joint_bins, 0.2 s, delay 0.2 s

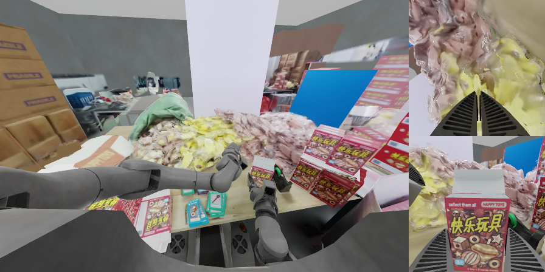R joints -129 4 -10 -126 -4 -4 -26, 195 -275 90, 91 -34 -22, -35 -94 0, 108. L joints 32 12 97 -93 79 54 -50, 395 -158 165, 92 -26 -30, -9 61 -79, 4. Base. Camera -241 25 599, 87 0 -50, 0 -100 0

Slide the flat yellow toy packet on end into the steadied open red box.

128 128 128 128 128 128 128 222 127 128 128 127 128 128 127 2 128 128 128
